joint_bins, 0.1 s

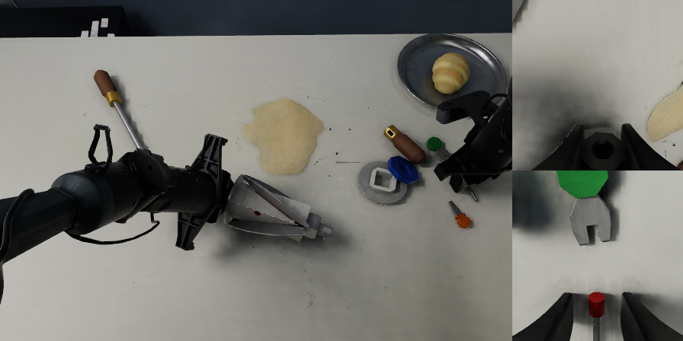R joints 5 126 -83 3 55 -25, 401 -325 12, -2 0 -100, 32 -95 -1, 32. L joints -18 112 -58 -59 17 -37, 368 66 33, 35 -42 -84, 81 -31 50, 26. Camera 66 22 640, 49 -1 -87, -1 -100 0

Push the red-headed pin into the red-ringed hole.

127 129 127 129 128 128 0 128 128 128 128 128 128 0
